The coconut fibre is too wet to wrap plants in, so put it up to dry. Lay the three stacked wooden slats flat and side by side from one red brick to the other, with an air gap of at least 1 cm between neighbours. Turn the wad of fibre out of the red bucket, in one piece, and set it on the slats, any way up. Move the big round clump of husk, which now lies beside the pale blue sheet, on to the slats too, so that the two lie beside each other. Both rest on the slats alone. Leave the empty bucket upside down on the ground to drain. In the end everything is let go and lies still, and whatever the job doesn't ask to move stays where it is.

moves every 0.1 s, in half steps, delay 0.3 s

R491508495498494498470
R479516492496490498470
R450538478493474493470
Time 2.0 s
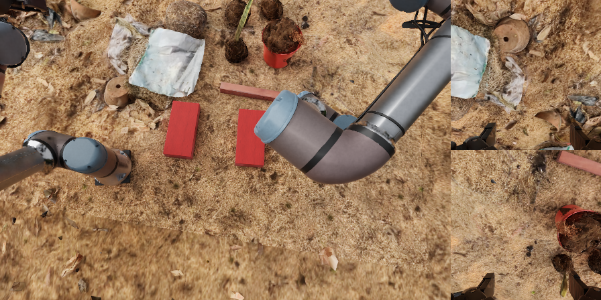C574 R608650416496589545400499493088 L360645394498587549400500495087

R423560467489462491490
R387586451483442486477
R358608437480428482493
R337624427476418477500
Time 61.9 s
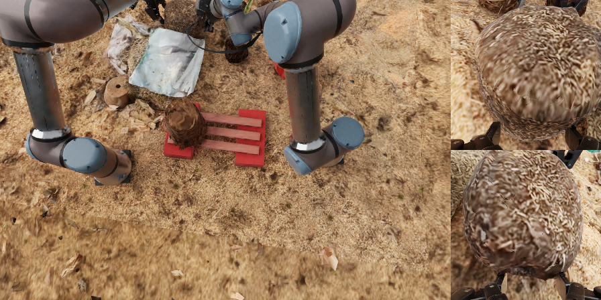C574 R474731471462582544514458590062 L430733476545588483485489402078

R490360503 L504364504
R490386503 L504390504
R490410501 L504412504
R490438501 L506440505
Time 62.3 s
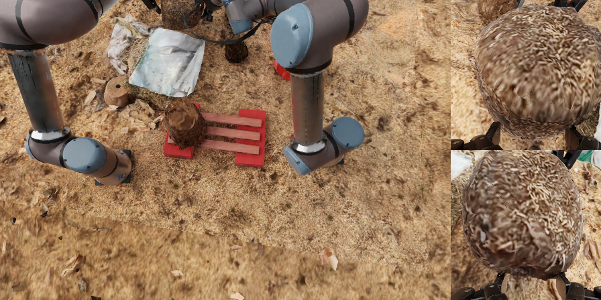C574 R474717472462582544514458590062 L430719476545588483485489402078

R490460499 L506462503
R492474499 L506476503
R492482499 L506484503
R492486497 L506488503
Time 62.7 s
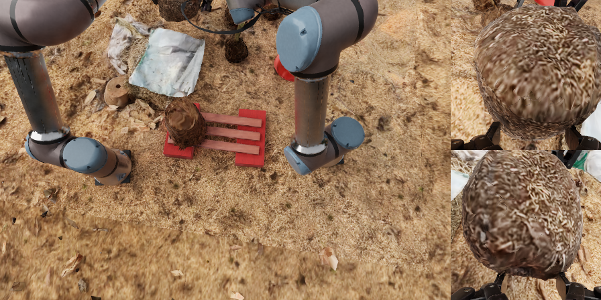C574 R473706472462582544514458590062 L430708477545588483485489402078

R492488497 L506490501
R492488497 L506492501
R492490497 L506492501
R492490497 L506492501
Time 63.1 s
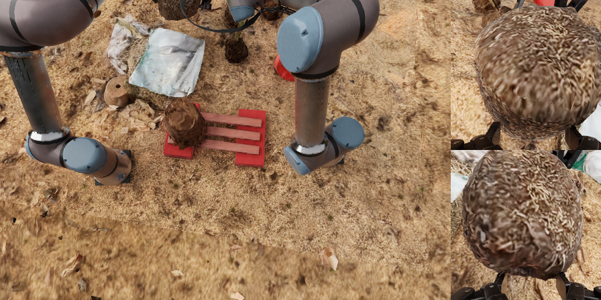C574 R473705472462582544514458590062 L430707477545588483485489402078

R492490497 L506492501
R492490497 L506492501
R492490497 L506492501
R492490497 L506492501
R492490497 L506492501
R492490497 L506492501
R495488489 L509492493
R498488482 L514490485
R509484457 L522486462
R518482436502500500500 L531484441
R532478401 L545480409502502500500
R543474374 L556476382
R556472349 L567472353
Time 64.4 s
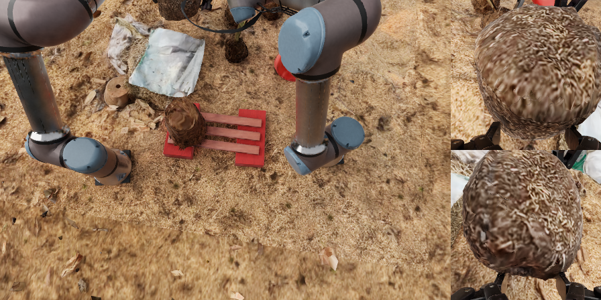C574 R474704470462581544514458590062 L430707475545588483485489402078

R566470332502496502500 L576470330502498498500
R576470330502486502500 L584472310500488498500
R584472331502474502500 L590474297500476498500
R588476345502456502500 L597478286500460496500
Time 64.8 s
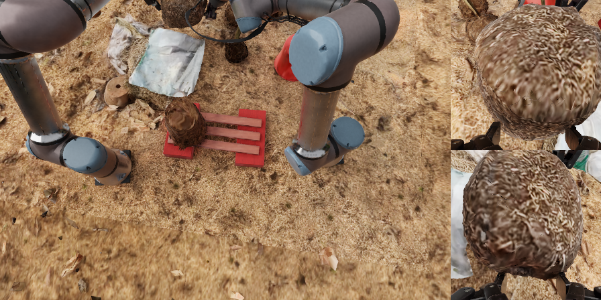C574 R481702455463581545515458589062 L437704460544588483485489402078

R593478358502444504500 L604482280500444496500
R593480376504426504500 L613484275501426494500
R593482392503414506500 L619486272499412492500
R585484409503402508500 L628488279499402490500
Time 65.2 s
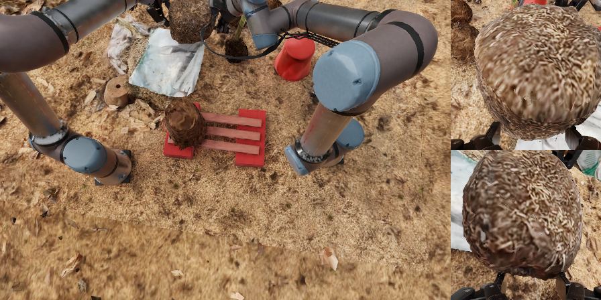C574 R492699436458581541504457590062 L448702435546588488496489401078

R579488423503394508500 L635490288499394490500
R566492433501390508500 L646492299501388490500
R557496440501388508500 L655492305503384490500
R545498439499386506500 L669492306505380491500
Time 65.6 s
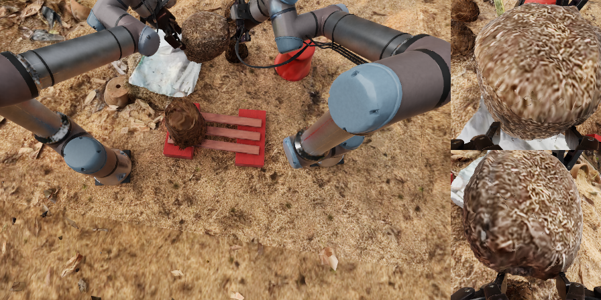C574 R504698424446581523472457586062 L462701409548588505530489405078

R536502430499384506500 L682494304507376493500
R527510406498386504500 L689498294509374493500
R520518383498388502500 L694502283509372493500
R511528352498404500500 L679514277509382495500
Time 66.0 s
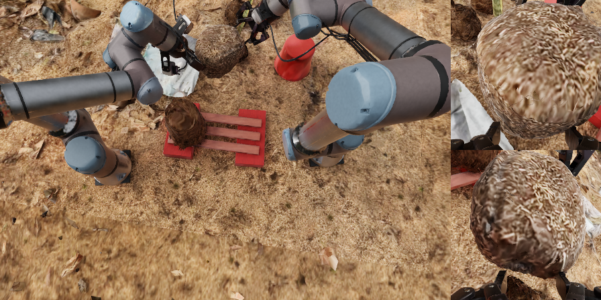C574 R511698418441581497437456564062 L477702388542588522564488424079

R502534325500418498500 L667522272506390497500
R493542302498440498500 L637530270506410499500
R500500500500500500500 L500500500500500500500
R500500500500500500500 L500500500500500500500
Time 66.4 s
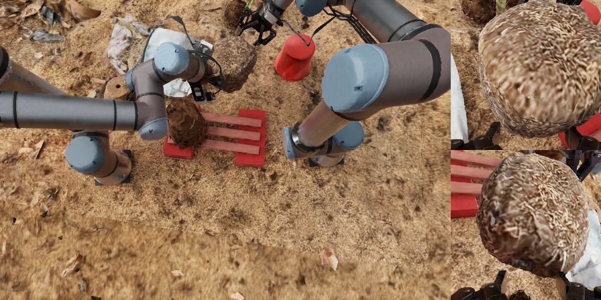C574 R515700408447581473416456531062 L494705368530589535587489453079

R499496506 L501498508
R500496502 L503496508
R500496502 L503496508
R500496504 L501498506
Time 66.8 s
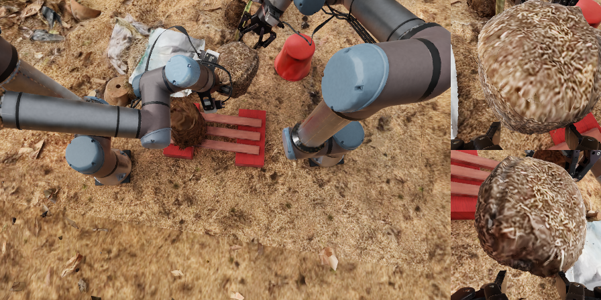C574 R515701409448581472416456531062 L494705368530589535588489453078

R500496504 L502498504
R500496504
R500498504
hold
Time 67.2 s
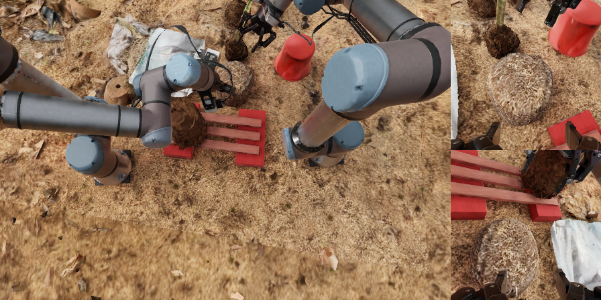C574 R515700409448580472416456530062 L494704368529589535588489454078

hold
hold
hold
R503502494498510498516 L497502506500508500500
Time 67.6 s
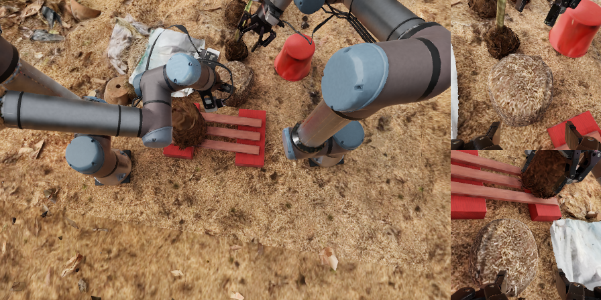C574 R515700409448581472416456530062 L494704369529589536588489454078

R506506487494518497516 L496502514500516502500
R513512471487542492516 L492504533500538502500
R523518460481564490516 L486508553500558504500
R528522449475582487510 L480512568502576504500
R533528441471596487500 L477514580502590504500
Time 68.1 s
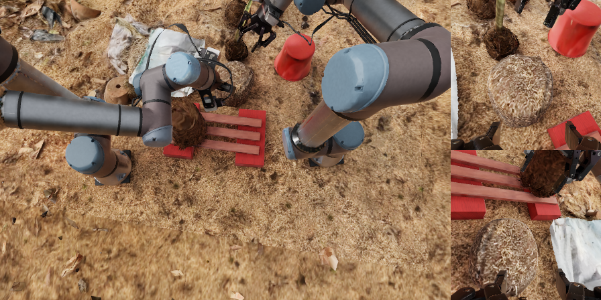C574 R515701409447581473417457534067 L494704370531589534586489451078

R535532438470602484500 L474518586502596504500
R536536436470606484500 L474520590502600504500
R536540436470606484500 L471526591502602504500
R538544434470608484500 L469530593502602504500
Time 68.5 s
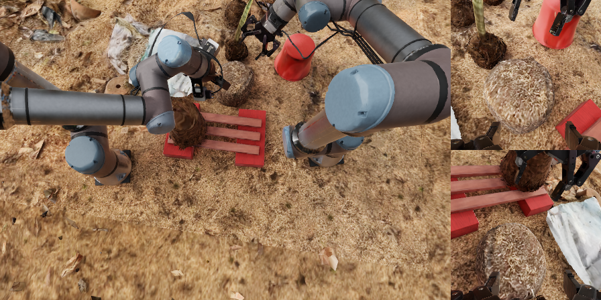C574 R519703403445582484432466565077 L492706378537590523567491426078

R538548434470608484500 L465536593502604504500
R540552434470608484500 L463542592502604504500
R540556434470608484500 L459548590502604504500
R540558434468608484500 L457552590500602504500
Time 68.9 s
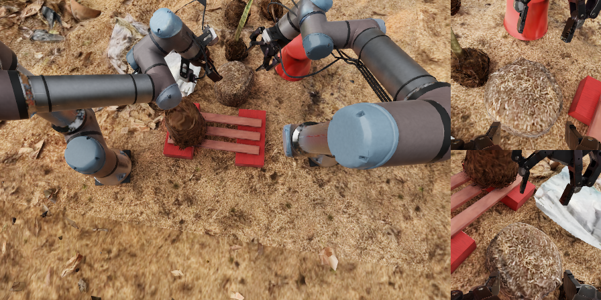C574 R523708395446584498465480592077 L488709389541591507531493405078

R540560434470606484500 L456556587500600504500
R540560434470606484500 L456558586500598504500
R533552443475590487500 L462550570500582502500
R527544455479574490500 L469540557500566502500
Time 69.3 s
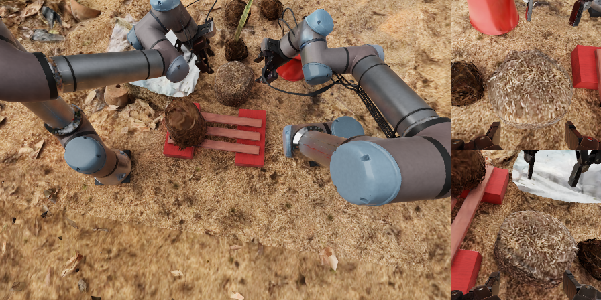C574 R528714387454588509508494599077 L484715400538592490488494401078

R518530468487550492500 L480528538500544502500
R512520479491530495500 L487516523500526500500
R507512489494516497500 L493508511500514500500
R503506492498508498500 L497504506500508500500
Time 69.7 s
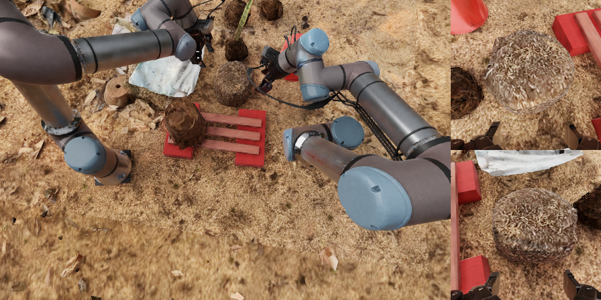C574 R532720381464592515542502591077 L479721408531592478457493410078

R502504496
R500502496
hold
hold
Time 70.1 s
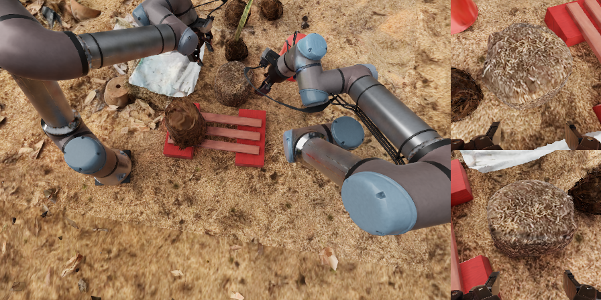C574 R532721380466593516548503587077 L478722410530593476452493413078

hold
hold
hold
hold
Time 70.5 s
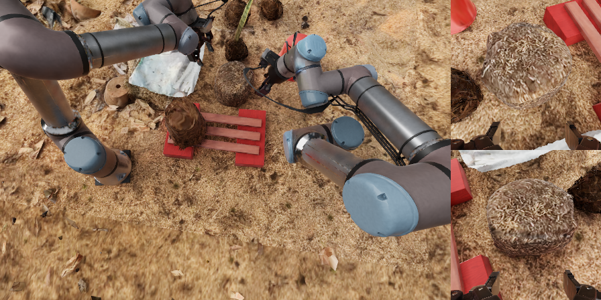C574 R532721380466593516549503587077 L478722410529593476451493413078

R498510504500498502492 L502510498500498500492
R498520504500498502492 L504520496500496500492
R493546509498496502492 L511546495500494500492
R489570511498494500490 L515570492500492500490
R484590514498492500500 L521592490500490498500
R482604516500490500500 L523606489502488498500
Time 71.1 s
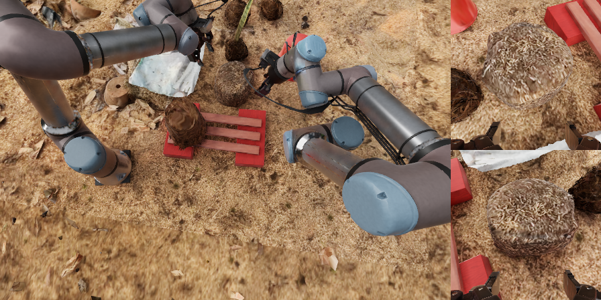C574 R532723380466593516548503588075 L479723410530593477452493413072

R480604516500490500500 L524604487502488498500
R478598516500490500500 L524598487502490500500
R478576514500494500500 L524576487502492500500
R477556511 L524556487
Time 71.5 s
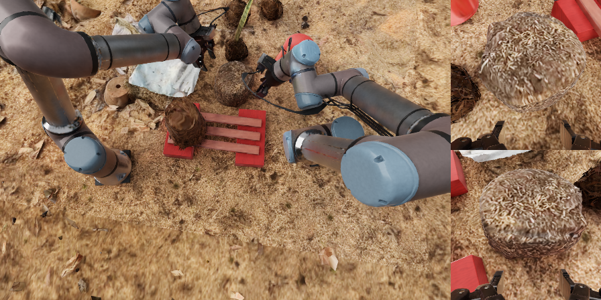C574 R530734382465593514545503589067 L481734409532592478456494411068

R477536511 L524538487
R477524511 L522524486
R481514512 L519516488
R482506512 L517510490
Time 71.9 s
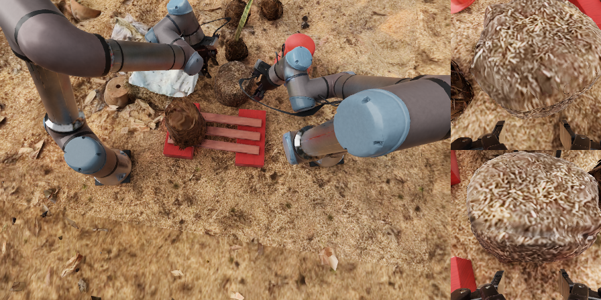C574 R528742384465593513543503590067 L484742407532592480459495409068

R485504510 L513506491
R487502509 L511504493
R489500507 L509502493
R491500507 L509502495
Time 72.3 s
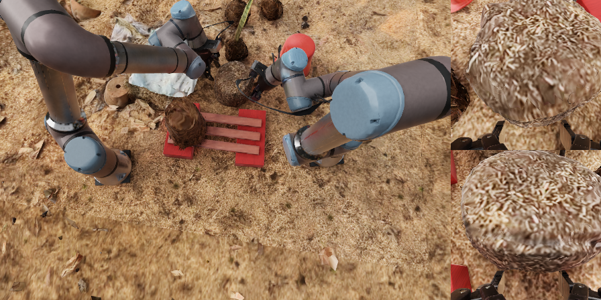C574 R525744385465593513543504590067 L487744406532592480459495409068

R493498505 L507502495
R495498506 L504500496
R497498506
R498498504
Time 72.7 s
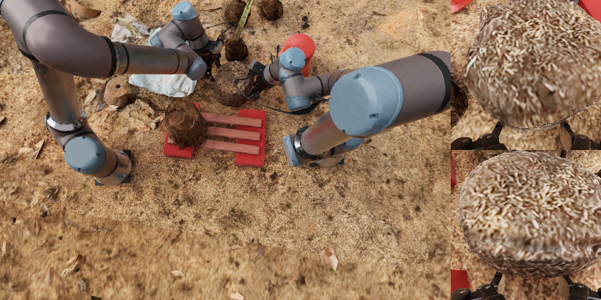C574 R524744385465593513543504590067 L488744406532593480459495409068

R498498504
R498498504
R498498504
R498498504
R498498504
R498498504
R498498504
R500498504
hold
R498498504 L502500498
R496498504 L504500498
R495498506 L504500496
R493498505 L506500497
R493498505 L506500497
R495498506 L506500497
R495496506 L506498497
R495496506 L506498497
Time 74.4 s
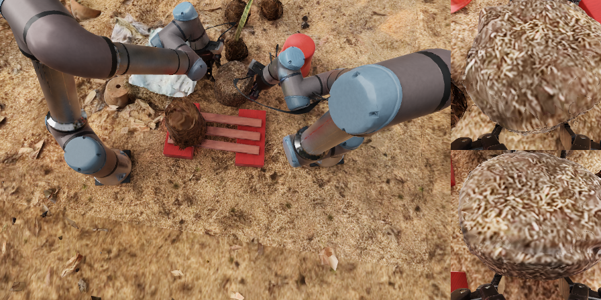C574 R524744385465593513543504590068 L488744405532593480459495409068

R495496506 L506498497
R495496506 L506498497
R495496506 L506498497
R495496506 L506498497
R496496504 L506498497
R496496504 L504498496
R496496504 L504498496
R496496504 L504498496
R496496504 L504498496
R495496506 L506498497
R493496505 L507498495
R493488505 L507490495
R493480505 L507482495
R494462503 L507466495
R496448504 L507450493
R496418502 L507420493
R496396498 L507398491
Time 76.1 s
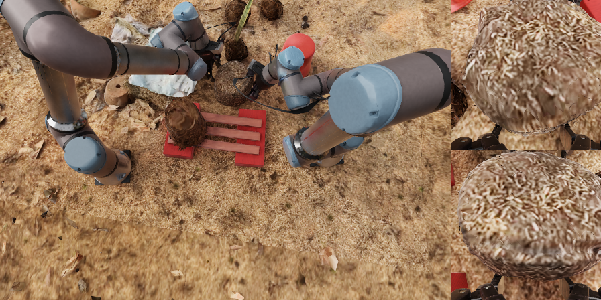C574 R524744385466593512543504590068 L488744405531593480459494409068

R496382498 L507384491
R496376496 L507378489
R496394500 L507394491
R496414502 L507414491
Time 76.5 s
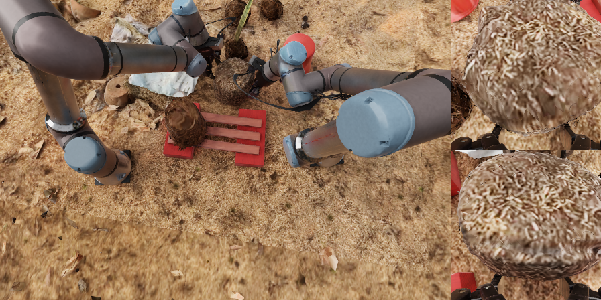C574 R524735385466593512543504590068 L488735405531593480459494409068

R496440504 L507440493
R496462504 L507462495
R495476506 L509476495
R495486506 L509486495
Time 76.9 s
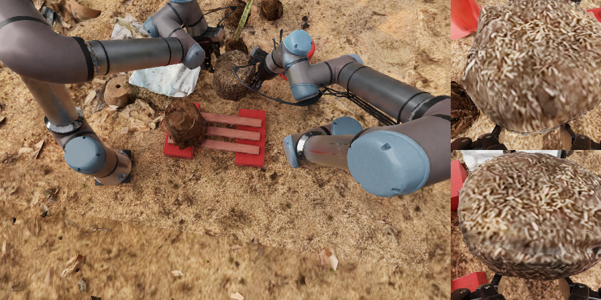C574 R524723384466593512543504590068 L488724404531593480459494409068

R495490506 L509490495
R495492506 L509492495
R495492506 L509492495
R495492506 L507492495
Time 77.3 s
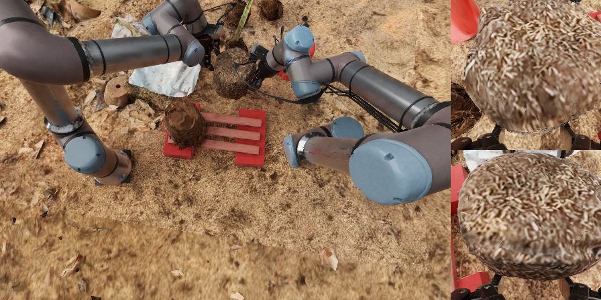C574 R524722384466593512543504590068 L488722404531593480460494409068

R495492506 L507492495
R495492506 L507494495
R495492506 L507494495
R495492506 L509494495
R495492506 L509494495
R495492506 L509494495
R495492506 L509494495
R494492499 L509494491
R495492493502502502500 L509494489498506498500
R493492475502508502500 L511494477498510498500
R493492459502514502500 L514494465498516498500
R491494437502520502500 L518492450498522498500
R491494418502526502500 L521492438498528498500
R491494406502530502500 L522492430498532498500
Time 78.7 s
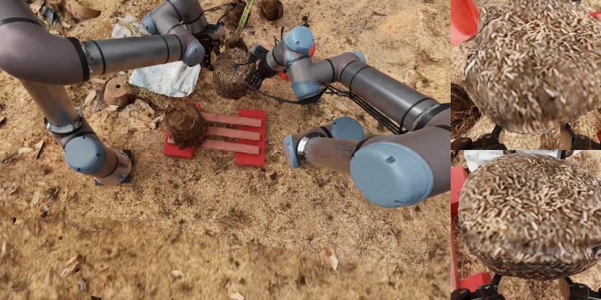C574 R524721383466593513544504590068 L488722403531593480458494409069

R489494400502532502500 L523492424498534498500
R488494396502534502500 L523492420498536498500
R488494396502534502500 L524494418500536498500
R488492396502534502500 L526494416500536498500
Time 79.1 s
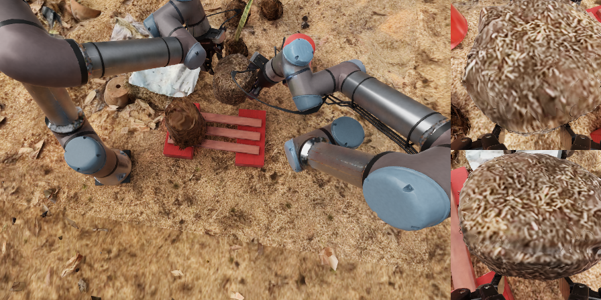C574 R523721372467593517554504584068 L490721397529593476448494415069

R486492396502534502500 L526494416498536498500
R486492398502534502500 L526494416498536498500
R484492397504536502500 L526494414498536498500
R484492397504536502500 L526494414498536498500
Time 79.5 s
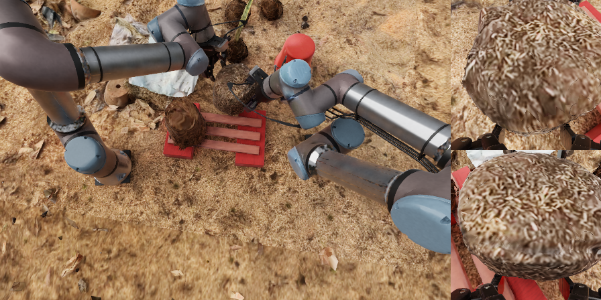C574 R521721359470593521565504576068 L492721388525593473436495423069

R484492397504536502500 L526494412498536498500
R483492399502536502500 L526494412498536498500
R481490401502534502500 L526494412498536500500
R481490401502534502500 L526496412498536500500
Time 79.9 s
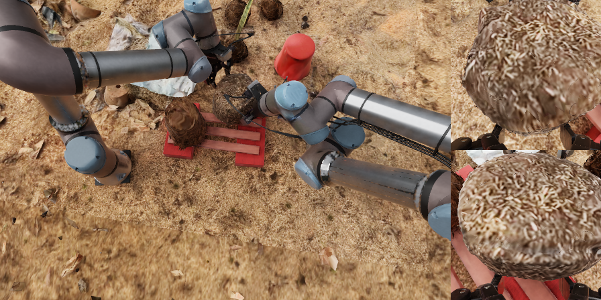C574 R520721346473593525576504565068 L495720379521593469426495433069

R481492401502534500500 L526496412498536500500
R481492403504536500500 L526496410498536500500
R481492403504536500500 L528494411498536498500
R482500411504534500500 L526500414498534498500
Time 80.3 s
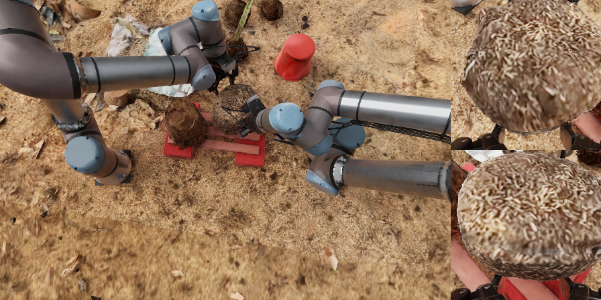C574 R518720333477593529584505554068 L498720369516593466417494445069

R483506418502530500500 L524506418498530498500
R487520438502522500500 L518520434498522500500
R489532456502516500500 L510534447498516500500
R493538475502510500500 L506540462498510500500
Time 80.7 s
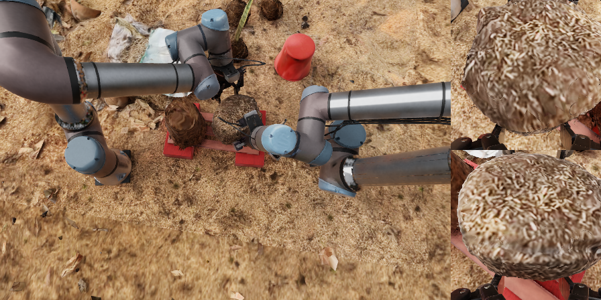C574 R516720322481593532591504542068 L501720360512593464410495457069

R493538487502506500500 L503544474
R496534496 L500538482
R498530502 L501532488
R500520504 L501522490
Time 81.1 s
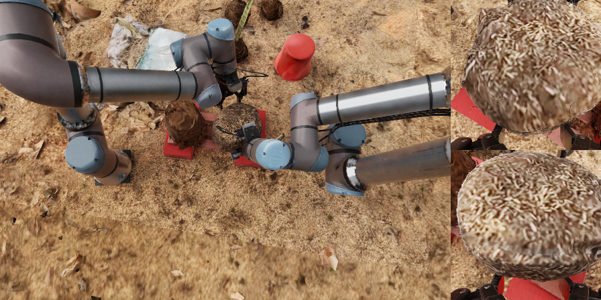C574 R514724316483593533593504536068 L502724354510593464408495462069

R499512506 L501514492
R499506506 L501508492
R499502508 L501504492
R499500508 L501502492
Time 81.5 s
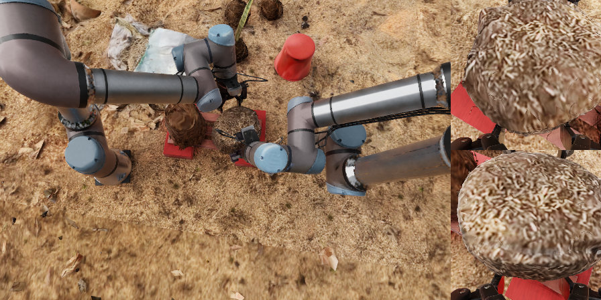C574 R514727315483593533593504536068 L502727354509593464407495463069

R499498508 L501500492
R499498508 L501500492
R501498508 L501500492
R501498508 L501500492
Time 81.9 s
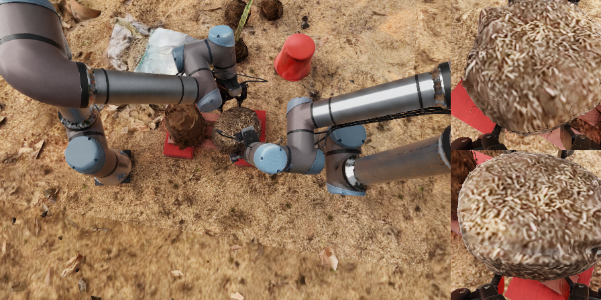C574 R514728315483593533593504536068 L502728354509593464407495463069

R501498508 L501500492
R499498508 L501500492
R499498508 L501500492
R499498508 L499500492
R502498498 L498500502
R506498487 L495500511
R509492475 L491494523
R512486465 L488486537
R512450463 L487452541
R512416467 L487418539
R511382471 L490384533
R513360475 L490358531
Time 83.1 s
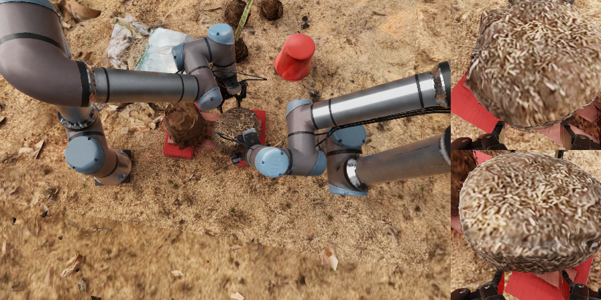C574 R515727312484593534593504536068 L501727356509592463407495463068

R513350477 L491348529
R513346477 L491346527
R512368481 L491368523
R510392485 L494392519
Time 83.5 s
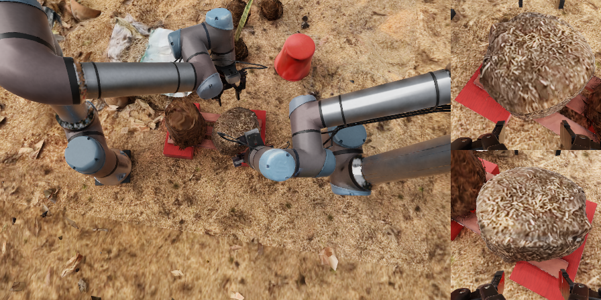C574 R516713308484593534593504536068 L500713360509592463407494463068

R507426491 L494428513
R505454494 L495454509
R502476498 L497474506
R502488500 L498486504
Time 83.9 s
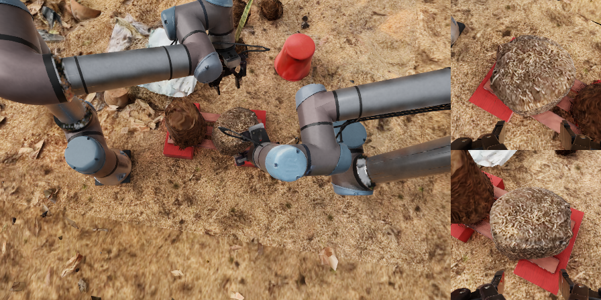C574 R518698306484593534593504536068 L500698362509592463407494463068

R500494500 L498492504
L498496504
L498498504
hold
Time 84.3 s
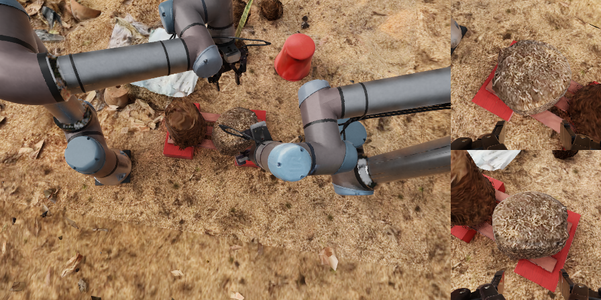C574 R518695306484593534593504536068 L500696363509592463407494463068

hold
hold
hold
hold
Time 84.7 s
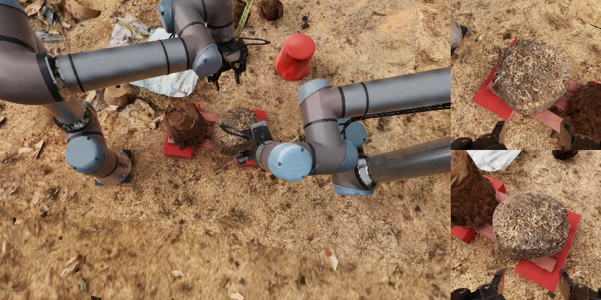C574 R518695306483593534593504535068 L499695363509592463407495463068

hold
hold
hold
hold
